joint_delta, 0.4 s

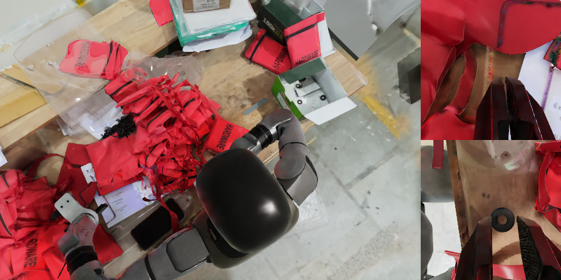R joints -54 -36 68 -45 80 67 -30, 107 30 47, 3 55 -83, 100 -4 1, 17. L joints -5 90 -16 9 -102 41 11, 245 371 41, 43 13 -89, 28 -96 -1, 1. Camera 24 53 876, 25 -13 -96, -52 -86 -2

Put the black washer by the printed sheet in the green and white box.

R496501493498509500503483 L500500500500500500500499
